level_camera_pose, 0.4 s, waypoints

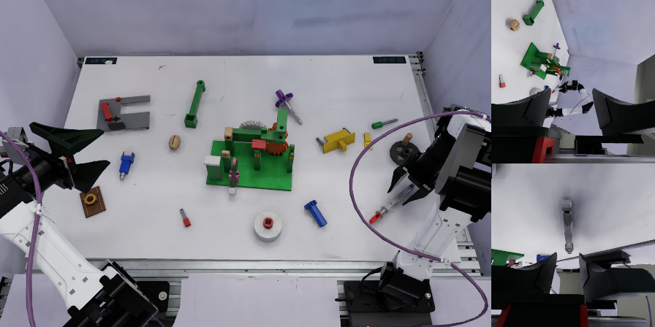R 381 908 404, -24 95 -20, 63 0 -78, 43. L -305 629 385, 46 29 84, 15 -96 24, 83. Camera 955, -2 88 48, 100 2 0
R595727351476595480563500422043 L424657346546529584515404524083

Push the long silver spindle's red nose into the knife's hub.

R593734349475595480563500422043 L424657346546528584515404524084
